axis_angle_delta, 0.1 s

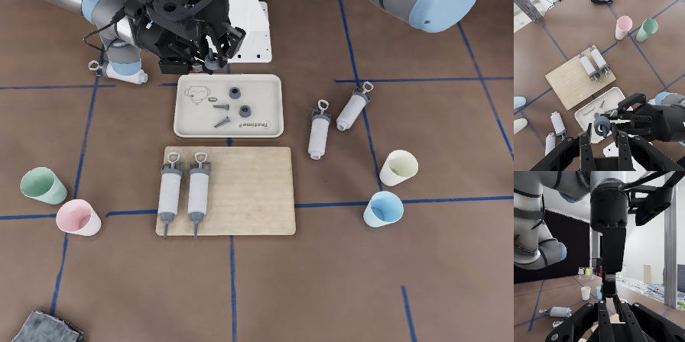R 374 -35 271, 59 81 1, 81 -59 1, 19. L 377 -26 299, 0 0 -100, -59 -81 0, 43. Camera 861 11 809, -41 6 -91, 6 100 4

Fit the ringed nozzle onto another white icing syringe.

right position: 0.0 0.0 0.0; gripper: 0.0
left position: 0.2 -0.1 1.6; rotation: -0.86 -0.45 0.23 0.3; gripper: 4.2
